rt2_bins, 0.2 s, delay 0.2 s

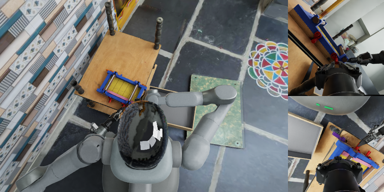R 355 67 414, 28 35 -89, -29 92 27, 0. L 298 159 396, 84 -52 -16, -18 -53 83, 13. Camera -41 0 1533, 36 2 -93, 9 -100 2

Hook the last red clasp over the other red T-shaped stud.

0 128 128 128 128 128 128 255 128 128 127 148 121 128 255
